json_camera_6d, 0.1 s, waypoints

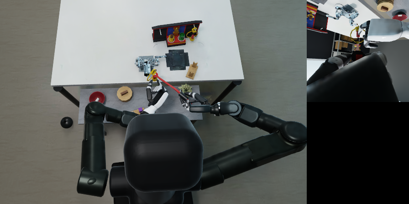R 136 -29 965, -62 -49 61, -68 73 -10, 21, tips -32 64 206, -23 102 200, -28 70 135, -50 80 129, -71 91 124. L 7 -115 1084, -9 -96 26, 98 -5 17, 19, tips 13 64 213, 7 105 209, 19 64 148, 41 72 143, 64 83 142. Camera 1188, 0 -30 -95
{"right": {"position": [0.136, -0.029, 0.965], "rotation": [0.397, 0.480, 0.782, -0.681, 0.726, -0.100], "gripper": 0.021, "thumb": [-0.032, 0.064, 0.206], "index": [-0.023, 0.102, 0.200], "middle": [-0.028, 0.070, 0.135], "ring": [-0.050, 0.080, 0.129], "little": [-0.071, 0.091, 0.124]}, "left": {"position": [0.007, -0.115, 1.084], "rotation": [0.146, -0.270, -0.952, 0.985, -0.052, 0.166], "gripper": 0.019, "thumb": [0.013, 0.064, 0.213], "index": [0.007, 0.105, 0.209], "middle": [0.019, 0.064, 0.148], "ring": [0.041, 0.072, 0.143], "little": [0.064, 0.083, 0.142]}}

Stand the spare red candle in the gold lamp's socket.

{"right": {"position": [0.136, -0.028, 0.966], "rotation": [0.398, 0.481, 0.781, -0.684, 0.723, -0.097], "gripper": 0.000, "thumb": [-0.031, 0.064, 0.206], "index": [-0.023, 0.102, 0.200], "middle": [-0.028, 0.070, 0.135], "ring": [-0.050, 0.080, 0.129], "little": [-0.071, 0.091, 0.124]}, "left": {"position": [0.008, -0.103, 1.081], "rotation": [0.155, -0.271, -0.950, 0.985, -0.030, 0.169], "gripper": 0.025, "thumb": [0.014, 0.065, 0.213], "index": [0.007, 0.104, 0.209], "middle": [0.019, 0.064, 0.148], "ring": [0.041, 0.072, 0.143], "little": [0.064, 0.083, 0.142]}}
